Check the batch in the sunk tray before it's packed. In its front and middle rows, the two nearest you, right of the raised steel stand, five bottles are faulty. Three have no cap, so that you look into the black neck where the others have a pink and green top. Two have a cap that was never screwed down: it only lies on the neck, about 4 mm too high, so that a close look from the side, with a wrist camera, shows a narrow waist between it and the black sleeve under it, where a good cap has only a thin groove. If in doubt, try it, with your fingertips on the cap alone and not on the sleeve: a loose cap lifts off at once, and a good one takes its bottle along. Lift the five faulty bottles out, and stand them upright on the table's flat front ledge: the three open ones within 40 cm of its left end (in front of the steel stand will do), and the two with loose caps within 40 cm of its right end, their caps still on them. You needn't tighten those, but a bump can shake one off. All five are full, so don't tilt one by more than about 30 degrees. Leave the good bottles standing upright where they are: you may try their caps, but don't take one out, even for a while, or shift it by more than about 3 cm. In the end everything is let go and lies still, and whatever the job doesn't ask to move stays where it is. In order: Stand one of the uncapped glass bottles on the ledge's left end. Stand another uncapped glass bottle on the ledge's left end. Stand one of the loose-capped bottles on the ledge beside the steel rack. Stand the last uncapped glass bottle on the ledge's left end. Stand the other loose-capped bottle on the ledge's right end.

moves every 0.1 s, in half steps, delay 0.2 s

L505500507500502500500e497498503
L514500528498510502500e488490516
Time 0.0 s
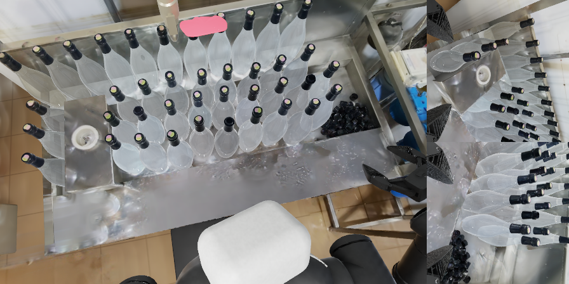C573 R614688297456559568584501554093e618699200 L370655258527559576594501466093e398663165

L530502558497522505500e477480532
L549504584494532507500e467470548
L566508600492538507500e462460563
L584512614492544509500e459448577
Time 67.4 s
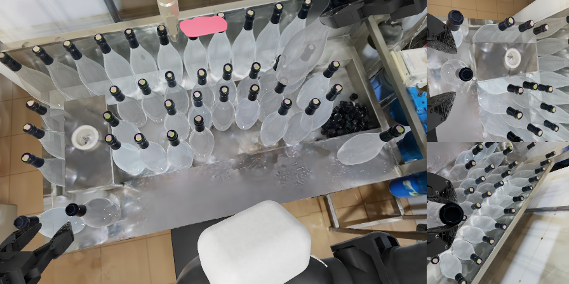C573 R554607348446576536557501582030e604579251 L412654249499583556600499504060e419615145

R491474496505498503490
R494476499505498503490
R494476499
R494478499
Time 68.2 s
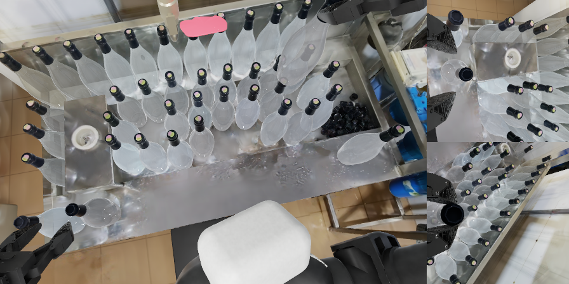C573 R552603347445575537556500583029e603579251 L412654249499583556600499504060e419615145

hold
hold
hold
hold
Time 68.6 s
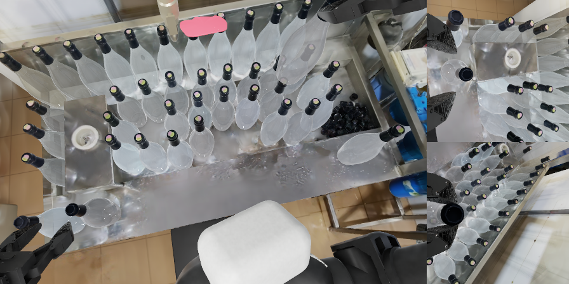C573 R552603347445574537556500583029e603579251 L412654249499583556600499504060e419615145

R492502498e500500502
R469510491498492500490e496502507
R440524477494484499490e494506517
R410536462492476498490e494510525
R389538447492470500490e494512529
R377538434492464500490e493516533
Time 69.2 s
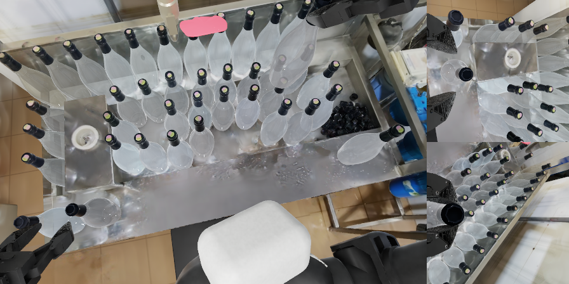C573 R542605343442575531548502588030e602580253 L412654249499583556600499504060e419615145

R373538417492460500490e494518536
R374534401494458501490e496522536
R384526391495458503490e498524536
R396516383497458505490e500526537
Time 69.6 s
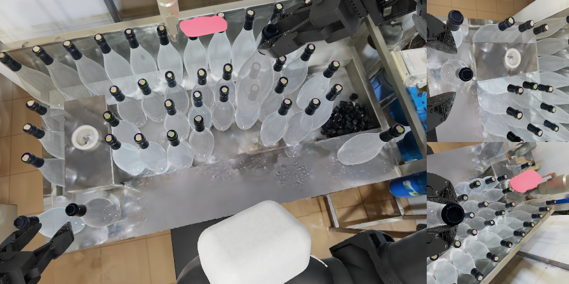C573 R517612328436576512524505597029e601583260 L412654249499583556600499504060e419615145

R413508383499460506490e503528535
R429500384500462508490e503528533
R446492390502464509490e506528530
R462488402504470509490e507526526
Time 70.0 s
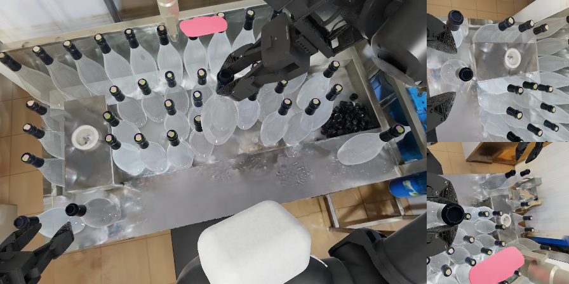C573 R498613305432573493496506600029e601587266 L412654249499583556600499504060e419615145

R473486416506474510490e506524522
R483488435505480507490e506522520
R492492453503486505490e503516515
R495496474503492503490e504512509
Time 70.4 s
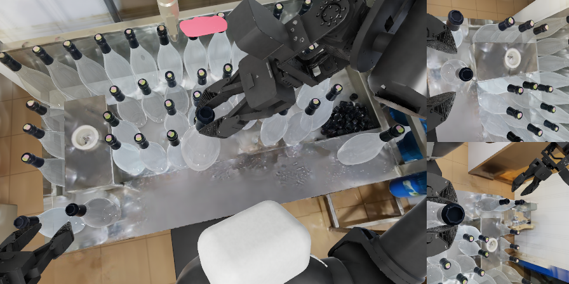C573 R492610288430569482477502597029e602592270 L412654249499583556600499504060e419615145

R500500492e503506505
hold
R502504502
R502504502
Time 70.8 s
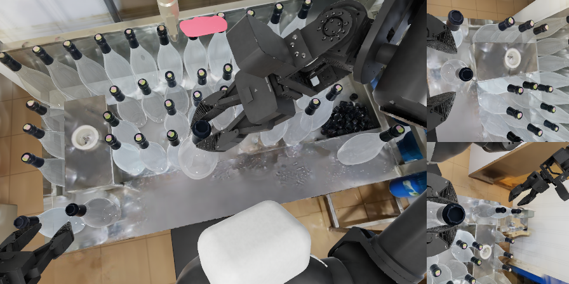C573 R491609284430569481474500596030e602593272 L412654249499583556600499504060e419615145

R502504502
R502504502
hold
hold
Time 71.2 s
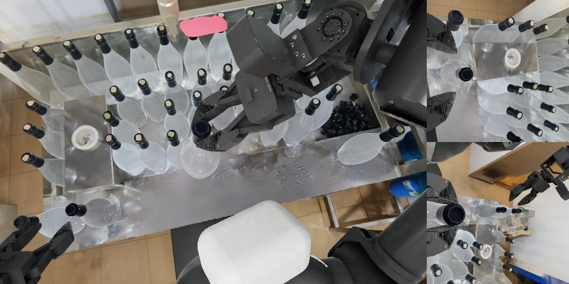C573 R491609284430569481474500597029e602593272 L412654249499583556600499504060e419615145

hold
R495506503e499502504
R478524506e489506512
R455550511502500498490e476512524
R433578508503500495490e460518534
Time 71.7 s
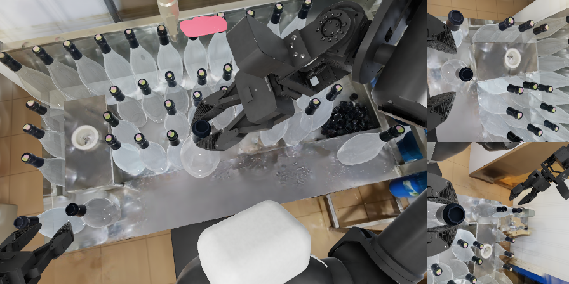C573 R490611285429568482475499597029e600594273 L412654249499583556600499504060e419615145

R419598505e450524542
R407612494501498496490e443534545
R403624483e438542548
R402630469500498498490e435550547
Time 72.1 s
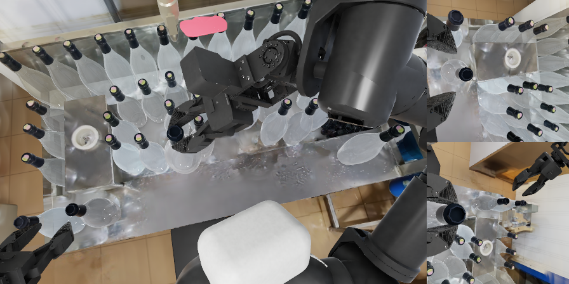C573 R476625287430570485475497597029e594598279 L412654249499583556600499504060e419615145

R406626453498498502490e433556545
R411618440496500501490e432560540
R423608432494500501490e434562533
R432596426493500503490e441560526
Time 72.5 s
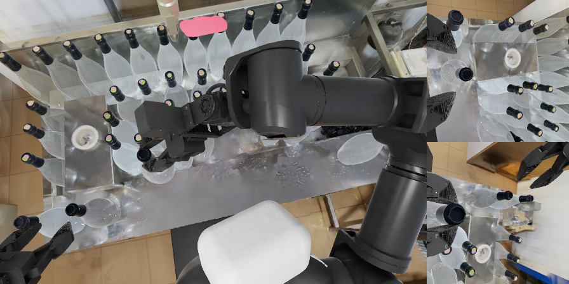C573 R455652281429570486477496597029e580609288 L412654249499583556600499504060e419615145

R444578428493502505490e449556520
R459562436493502503490e456548513
R473546447e465536509
R483526464e479522504
